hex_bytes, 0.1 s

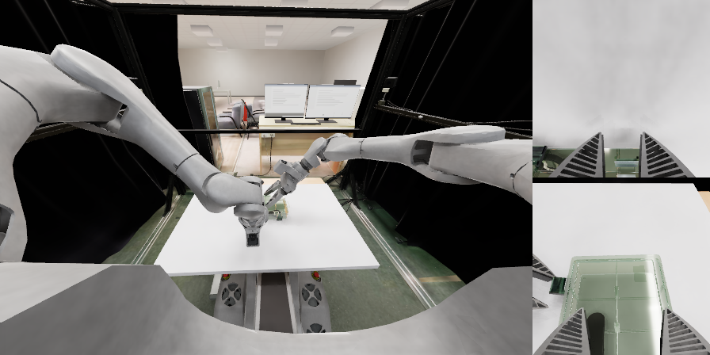R 4 482 545, -65 76 -1, -3 -1 100, 81. L -46 516 425, -3 87 50, -100 0 -6, 38. Base. Camera 548, 0 55 84, 100 0 0

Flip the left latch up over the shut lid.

8008008008008008005488197C38237FF806809AAF800800800
